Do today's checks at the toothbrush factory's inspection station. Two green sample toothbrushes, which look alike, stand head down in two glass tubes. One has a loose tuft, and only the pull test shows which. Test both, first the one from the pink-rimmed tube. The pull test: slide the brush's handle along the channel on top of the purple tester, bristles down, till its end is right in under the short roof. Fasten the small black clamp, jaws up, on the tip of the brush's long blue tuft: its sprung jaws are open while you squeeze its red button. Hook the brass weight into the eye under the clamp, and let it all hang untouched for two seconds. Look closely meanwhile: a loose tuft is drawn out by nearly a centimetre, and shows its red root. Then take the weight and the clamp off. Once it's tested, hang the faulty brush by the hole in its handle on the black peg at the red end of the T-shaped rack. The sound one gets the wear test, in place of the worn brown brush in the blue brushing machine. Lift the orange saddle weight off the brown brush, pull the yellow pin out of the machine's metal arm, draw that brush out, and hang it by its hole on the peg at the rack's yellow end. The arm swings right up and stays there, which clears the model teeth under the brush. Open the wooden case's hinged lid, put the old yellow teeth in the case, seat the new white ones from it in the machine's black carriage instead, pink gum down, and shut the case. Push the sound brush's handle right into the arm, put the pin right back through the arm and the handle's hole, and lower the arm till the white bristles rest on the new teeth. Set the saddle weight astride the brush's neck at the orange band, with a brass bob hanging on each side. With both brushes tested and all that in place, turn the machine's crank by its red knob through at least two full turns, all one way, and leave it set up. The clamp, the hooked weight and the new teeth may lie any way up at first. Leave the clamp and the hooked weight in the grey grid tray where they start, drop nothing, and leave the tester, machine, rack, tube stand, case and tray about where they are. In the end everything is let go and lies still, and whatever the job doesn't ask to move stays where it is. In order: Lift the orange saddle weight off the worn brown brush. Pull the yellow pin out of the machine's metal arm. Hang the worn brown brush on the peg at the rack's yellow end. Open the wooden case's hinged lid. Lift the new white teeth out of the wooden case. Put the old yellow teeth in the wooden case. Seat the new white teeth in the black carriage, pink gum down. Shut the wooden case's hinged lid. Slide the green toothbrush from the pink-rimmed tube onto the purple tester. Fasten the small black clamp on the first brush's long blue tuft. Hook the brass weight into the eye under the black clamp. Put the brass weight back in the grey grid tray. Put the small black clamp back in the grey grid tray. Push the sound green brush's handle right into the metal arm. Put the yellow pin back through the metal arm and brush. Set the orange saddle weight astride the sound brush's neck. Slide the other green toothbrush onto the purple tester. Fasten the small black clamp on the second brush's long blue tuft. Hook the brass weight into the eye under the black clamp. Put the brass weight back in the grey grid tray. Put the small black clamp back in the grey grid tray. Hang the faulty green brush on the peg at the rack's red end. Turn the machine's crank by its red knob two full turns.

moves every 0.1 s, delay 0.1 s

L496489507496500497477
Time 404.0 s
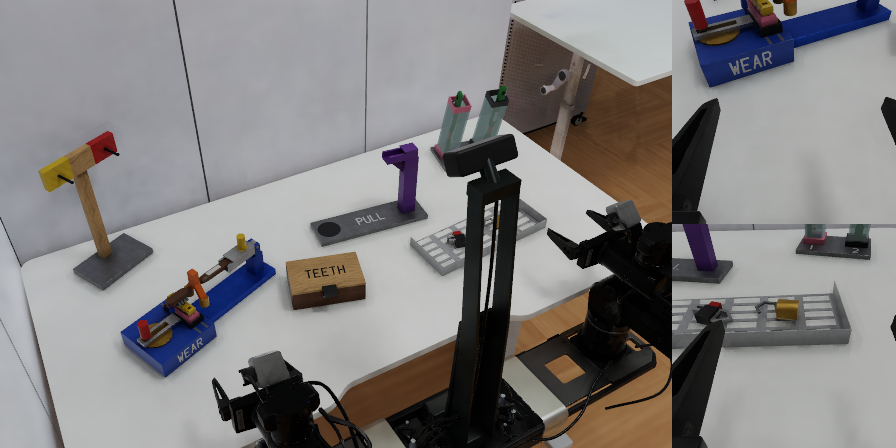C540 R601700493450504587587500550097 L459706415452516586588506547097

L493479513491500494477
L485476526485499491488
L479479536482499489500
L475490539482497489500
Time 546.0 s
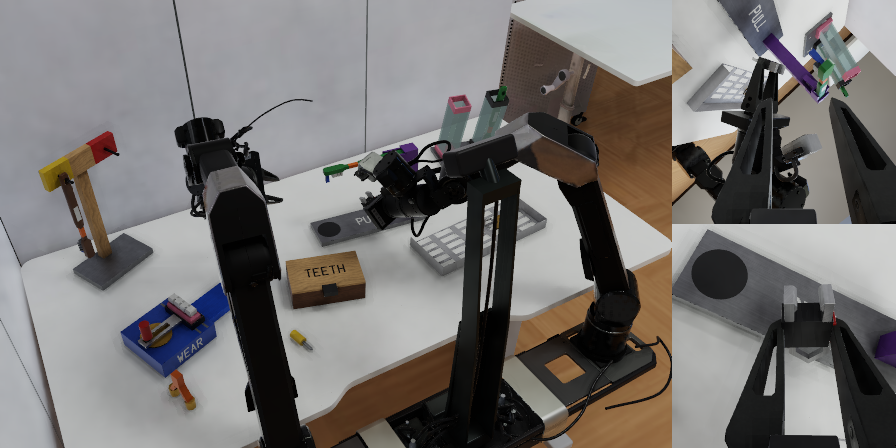C540 R508707518456554571574477563027 L468682497551559562485435574035

R476497500508509514490
R476498500508509514490
R476498500507508513490
R484500499504505508490
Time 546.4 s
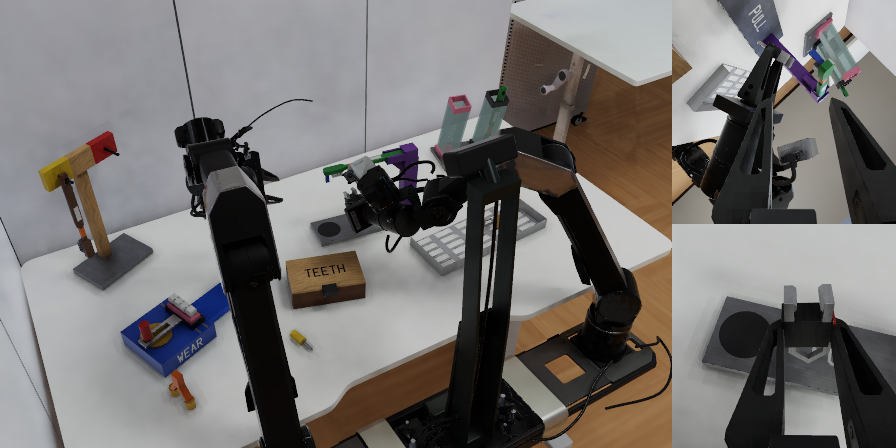C540 R500705519458537583586486550028 L468682497551559562485435574035

R487499500504505507490
R487497501505506509490
R486497500504505509490
R489501499503503506490
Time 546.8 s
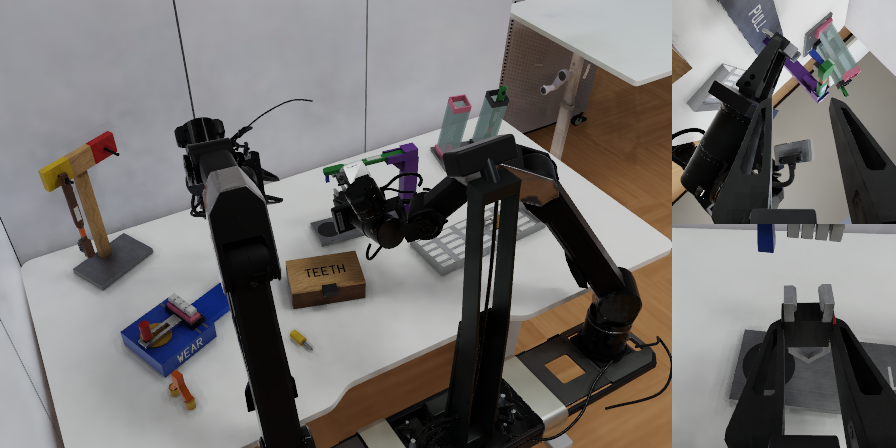C540 R495704519461528588590493543028 L468682497551559562485435574035

R491499500503503505490
R492498500503503505490
R491498499503503505490
R491499499503503504490
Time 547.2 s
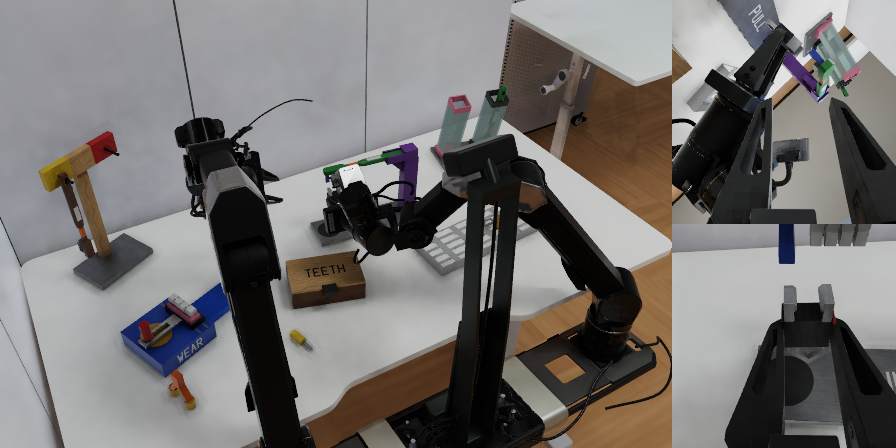C540 R492704520463522590592498538028 L468682497551559562485435574035

R493499499502502503490
R496499499
R498499500
R499498500
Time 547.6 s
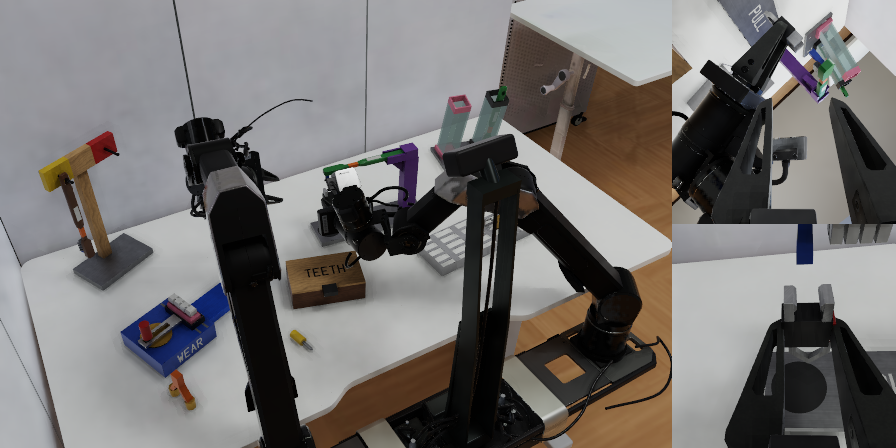C540 R491704519464519591593500536028 L468682497551559562485435574035

R499498499
hold
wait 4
R500499506
R500498512501501500490
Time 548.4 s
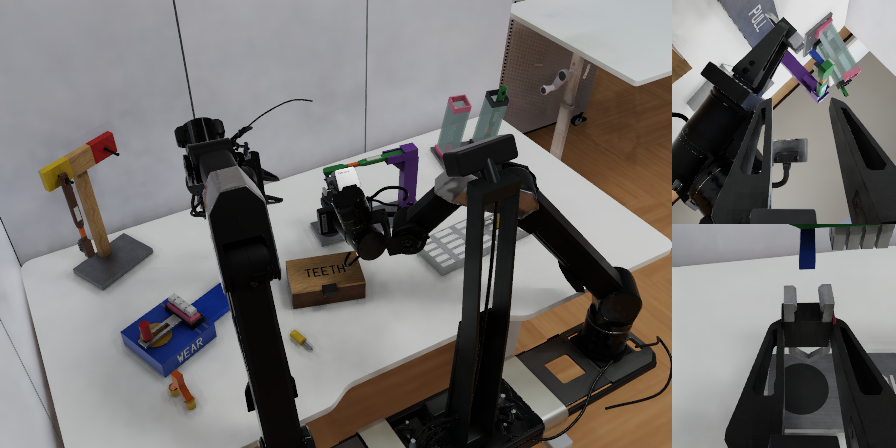C540 R490704519464519591593500536028 L468682497551559562485435574035

R499496507500501501490
R498495499500499501490
R498497496
R498499497
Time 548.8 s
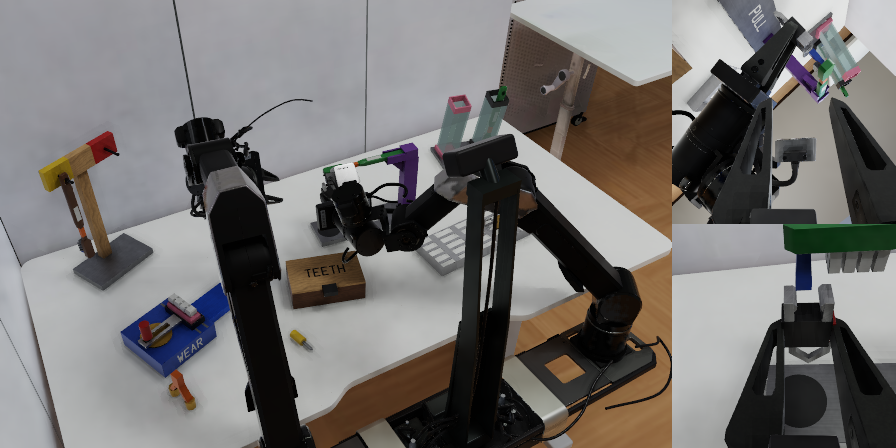C540 R490702521464518592593500536028 L468682497551559562485435574035

R499495500
R500492500
R500489500
R500488500
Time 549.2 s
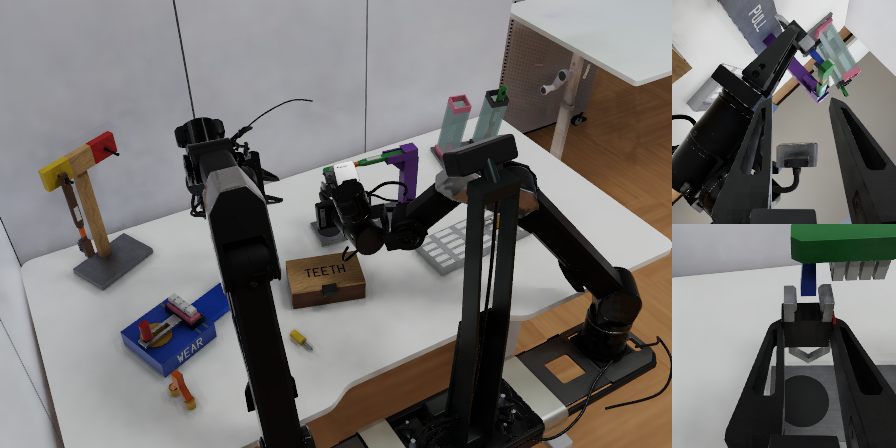C540 R490701521464518592593500536028 L468682497551559562485435574035

R500493500
R500497500
hold
hold
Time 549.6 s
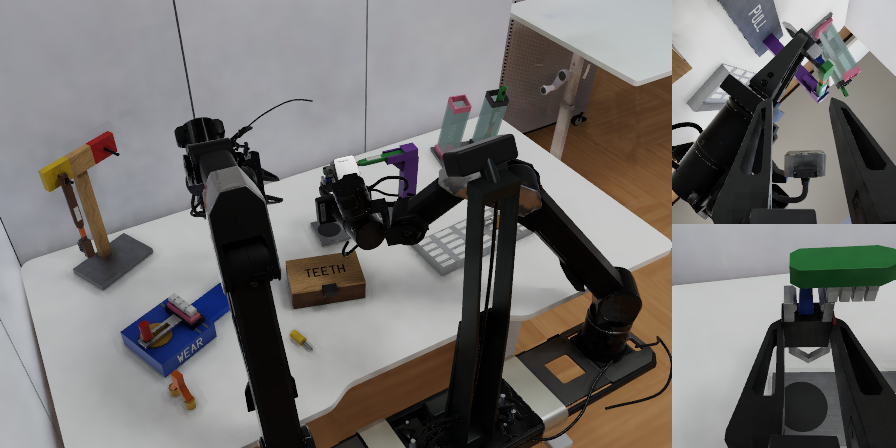C540 R490698521464518592593501536028 L468682497551559562485435574035

R499502500
R499503500
R499503500
hold
R499501500499500499514
hold
R499500500500500500495
R500502499500500500488
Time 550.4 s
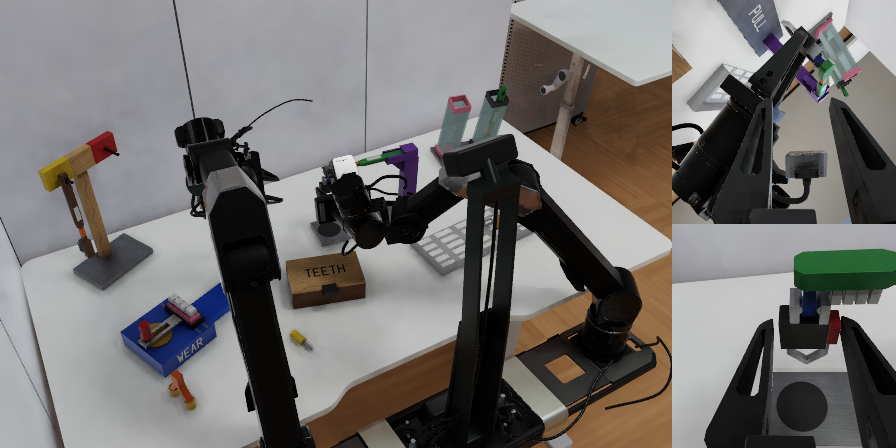C540 R489698521464518592593500537035 L468682497551559562485435574035

R500502499500500500492
hold
hold
hold
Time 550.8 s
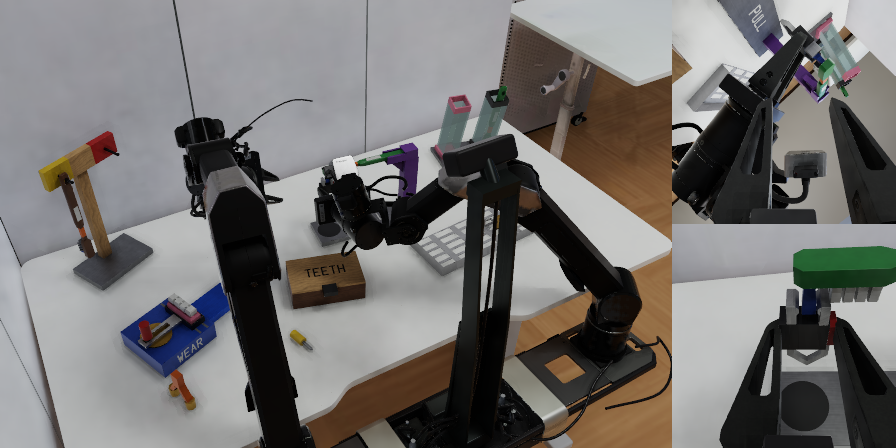C540 R489698520464518592593500537031 L468682497551559562485435574035

R500500500500500500514
hold
R500500500500500500495
R500500500500500500488
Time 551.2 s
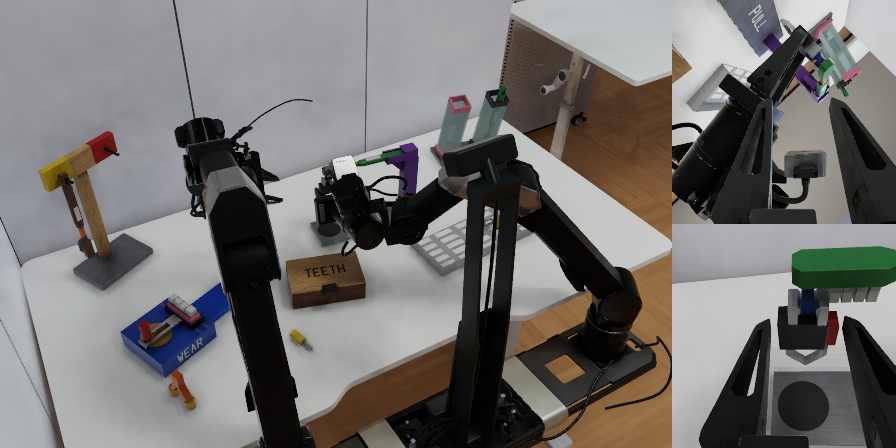C540 R489698520464518592593500537038 L468682497551559562485435574035

R500500500500500500493
hold
hold
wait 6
R500500500500500500518
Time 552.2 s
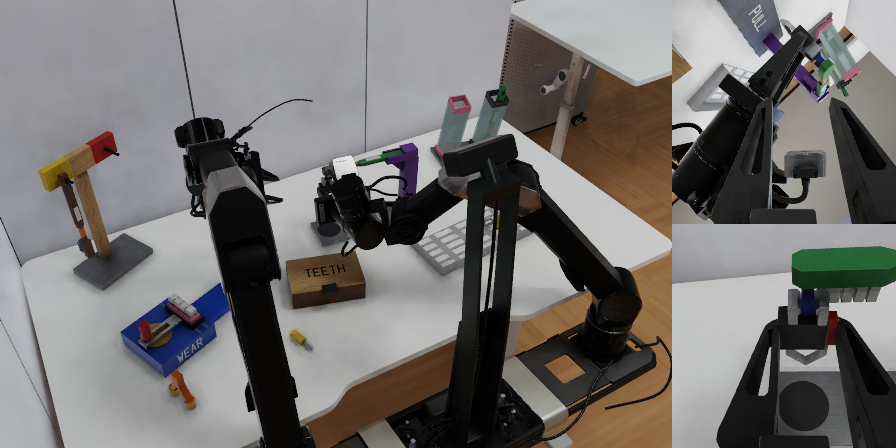C540 R489698520464518592593500537032 L468682497551559562485435574035

R500500500500500500518
R500500500500500500510
hold
hold
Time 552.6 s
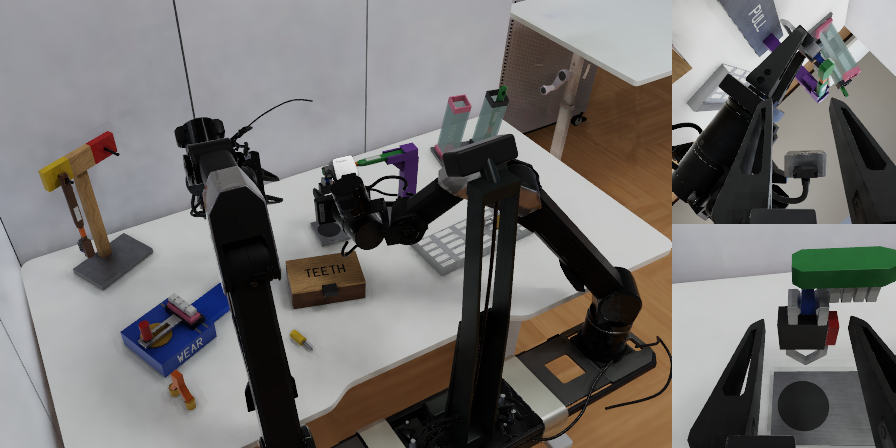C540 R489698520464518592593500537049 L468682497551559562485435574035

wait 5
R507497488
R514494475499499499500
R519495478497495494505
R523496489496492490505
R527500501496491487500
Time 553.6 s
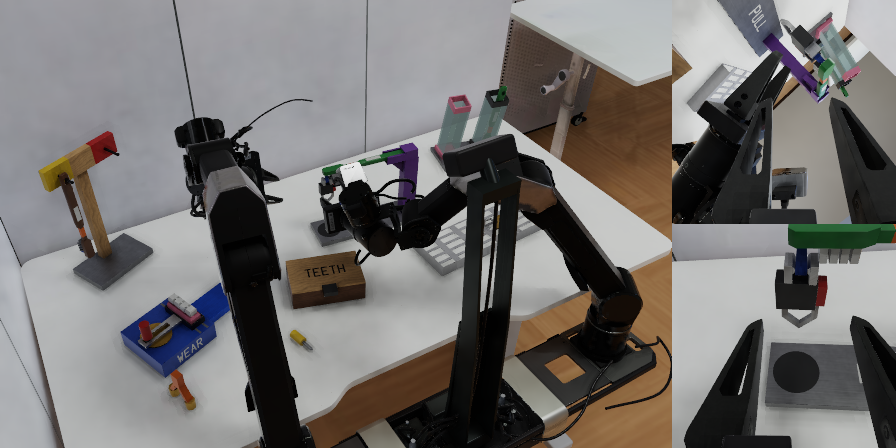C540 R495698513460524588590495543053 L468682497551559562485435574035

R529503505496490485500
R530504506495490485500
R529503506495490485500
R529503506495490485500
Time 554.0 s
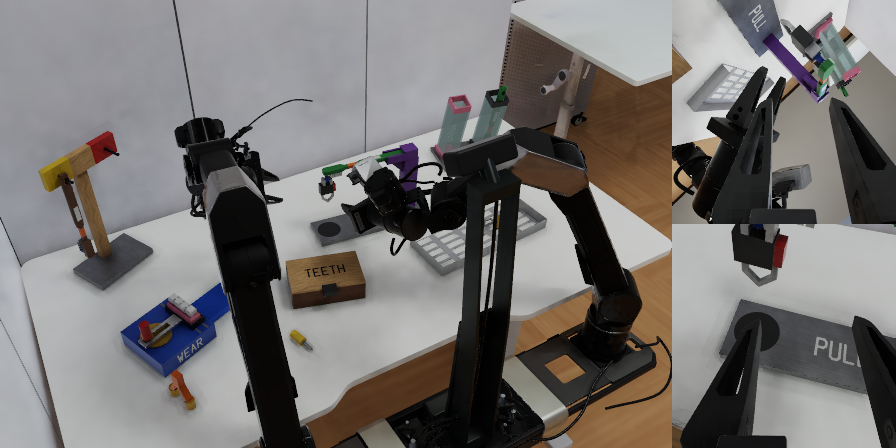C540 R505700513453539579579480558054 L468682497551559562485435574035

R529503507495490486500
R530503507495490486500
R530503506495490485500
R529503506495490485500
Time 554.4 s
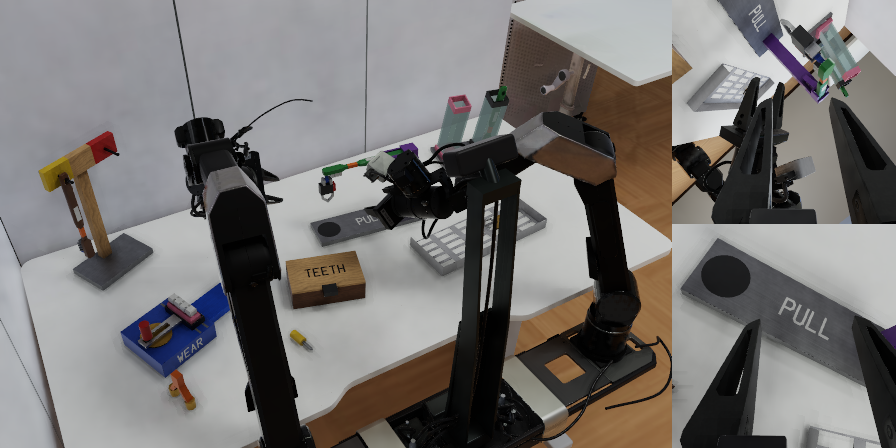C540 R516702514450555567563469572054 L468682497551559562485435574035

R528502506495490486500
R528502507495490486500
R528502506495490486500
R528502506495491486500
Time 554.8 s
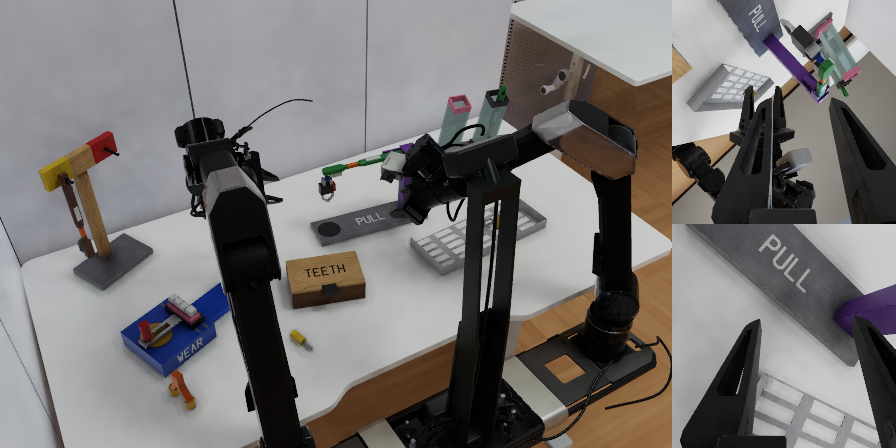C540 R526705515454571554542464583054 L468682497551559562485435574035

R528502506495491486500
R527502507495490486500
R527502506495490486500
R527503506495491486500
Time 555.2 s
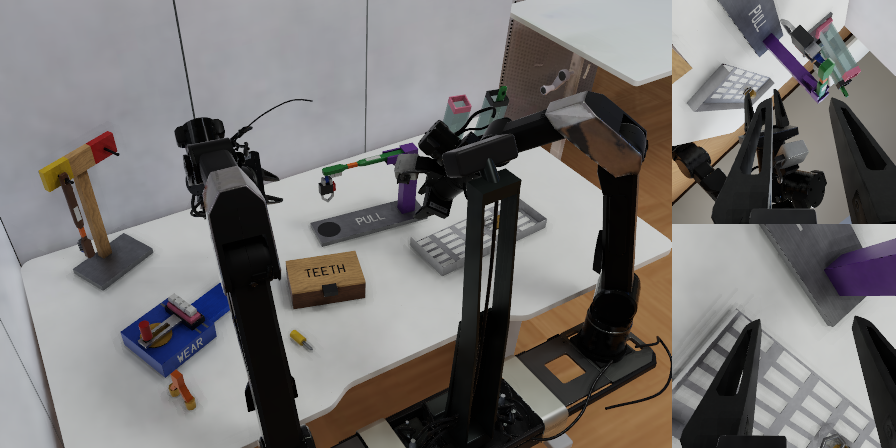C540 R537707516463583542520463591054 L468682497551559562485435574035

R527505506495490486500
R527505506495490486500
R528504506494491485500
R527504505494490485500
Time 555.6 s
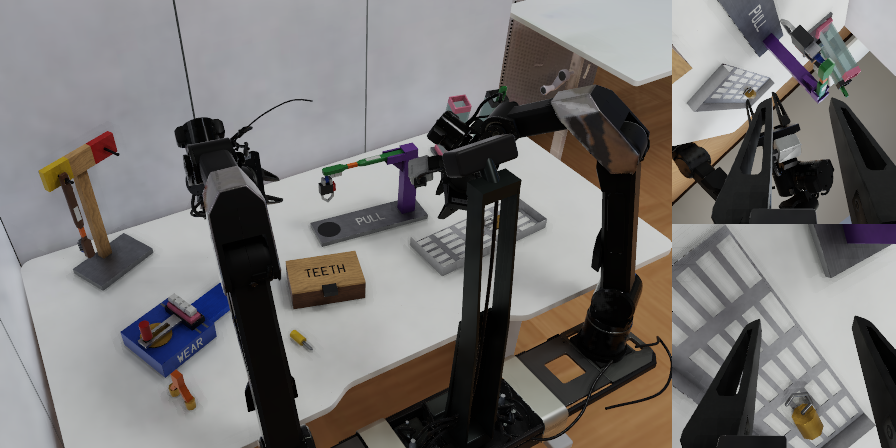C540 R546709517473591532500467594054 L468682497551559562485435574035

R527504506495490486500
R527505505495491486500
R527505505494491485500
R527505505494490485500
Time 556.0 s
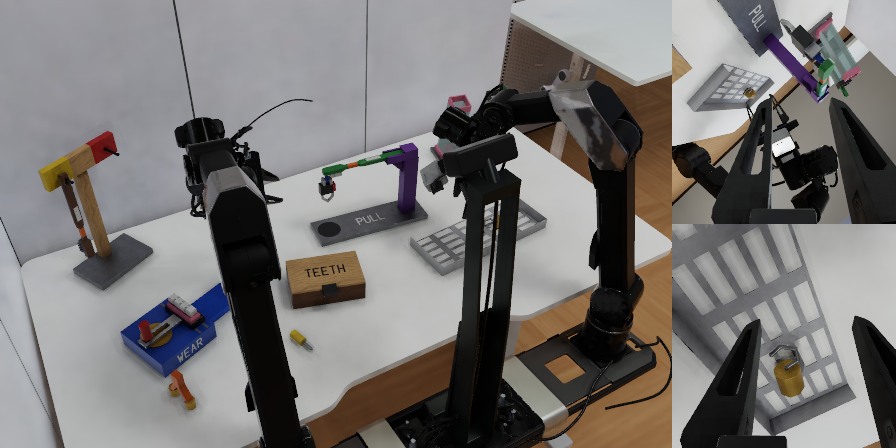C540 R557711518489597522479476595054 L468682497551559562485435574035

R526505505495490486500
R517503504497495491500
R514502504497496492500
R515502503497494492500
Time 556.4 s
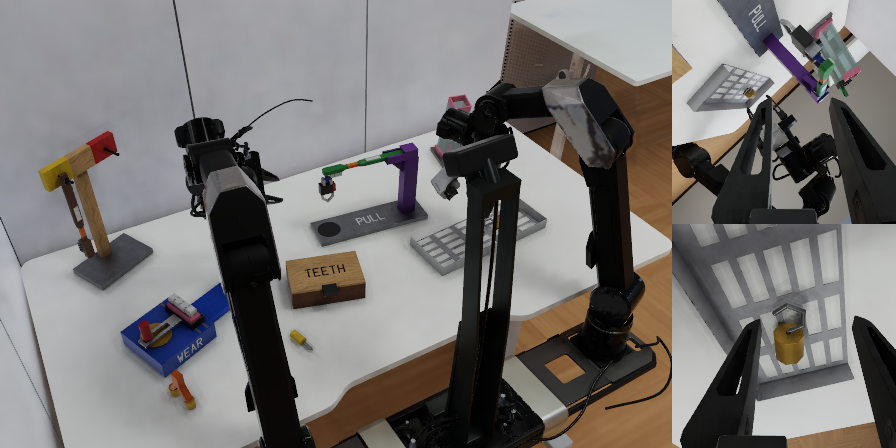C540 R566712519504599515463488592054 L468682497551559562485435574035

R516502503497495492500
R513502503498496493500
R510501503499497495500
R509501502499497495500
